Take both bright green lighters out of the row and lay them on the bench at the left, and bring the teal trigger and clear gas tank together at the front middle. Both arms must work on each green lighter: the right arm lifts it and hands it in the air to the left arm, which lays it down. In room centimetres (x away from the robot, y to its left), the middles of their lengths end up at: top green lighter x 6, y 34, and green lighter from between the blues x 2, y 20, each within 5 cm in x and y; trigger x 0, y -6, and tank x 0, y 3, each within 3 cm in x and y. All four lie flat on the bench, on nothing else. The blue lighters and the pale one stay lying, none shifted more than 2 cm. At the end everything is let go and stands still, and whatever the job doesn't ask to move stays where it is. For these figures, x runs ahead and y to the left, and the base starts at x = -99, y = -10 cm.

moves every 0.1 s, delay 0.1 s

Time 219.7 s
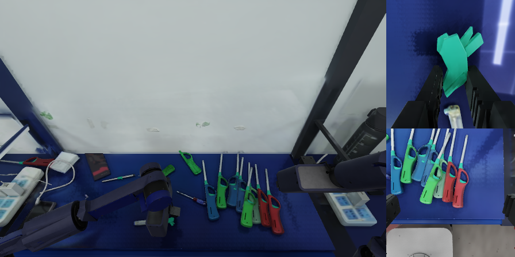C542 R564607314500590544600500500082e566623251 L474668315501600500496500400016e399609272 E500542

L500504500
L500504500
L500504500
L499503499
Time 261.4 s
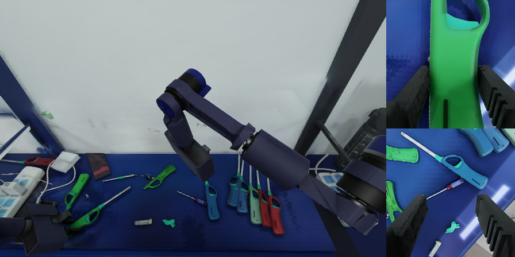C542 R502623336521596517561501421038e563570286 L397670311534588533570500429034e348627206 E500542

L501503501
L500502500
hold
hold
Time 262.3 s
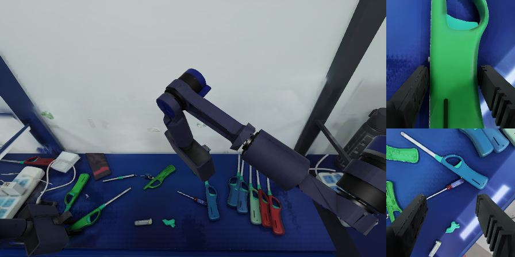C542 R502623336521596517561501421038e563570286 L397671311534588534570500429043e348627205 E500542

hold
hold
hold
L500492500
L500482500
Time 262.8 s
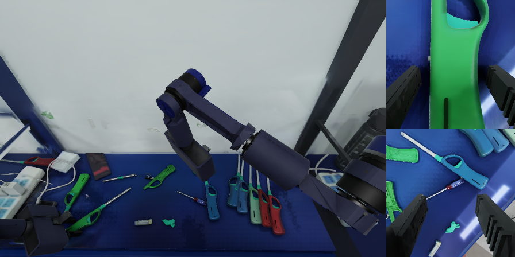C542 R502623336521596517561501421038e563570286 L397671311534588533570500428049e348627205 E500542

L500469493
L500459486
L500457483
L500457483
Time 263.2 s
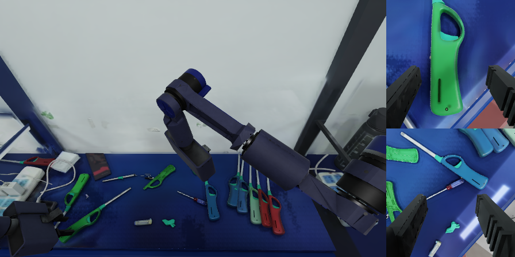C542 R503623336521596517561501421038e563570286 L397657307534588533570500429049e345625206 E500542

L500476491
L500495499
hold
hold
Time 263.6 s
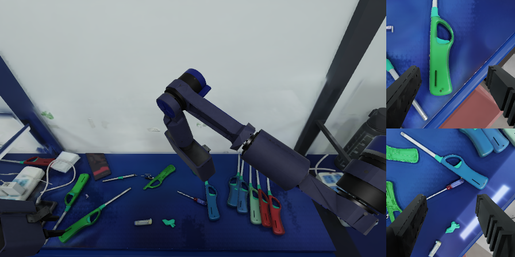C542 R503623336521596517561501421038e563570286 L397648304534588534570500428049e343623207 E500542

hold
hold
hold
hold
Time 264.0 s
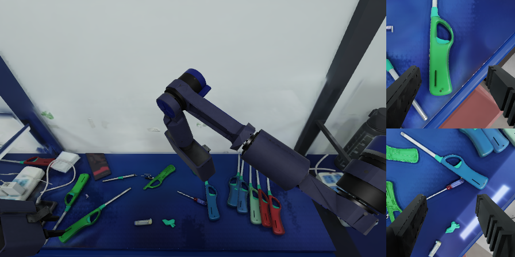C542 R503623336521596517561501421038e563570286 L397648304534588534570500428049e343623207 E500542

hold
hold
hold
hold
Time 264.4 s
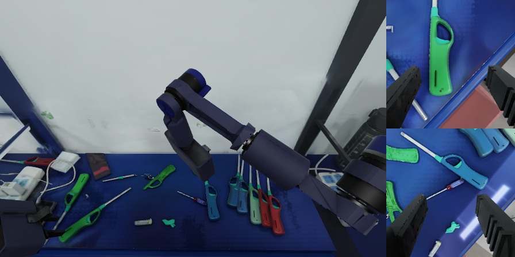C542 R503623336521596517561501421038e563570286 L397648304534588534570500428049e343623207 E500542

hold
hold
hold
hold
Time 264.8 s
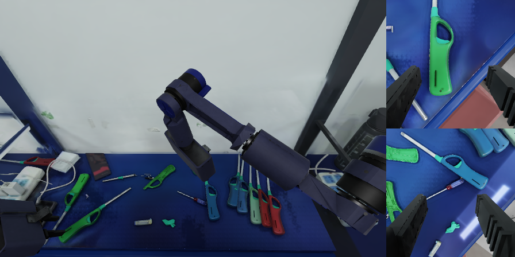C542 R503623336521596517561501421038e563570286 L397648304534588534570500428049e343623207 E500542

done
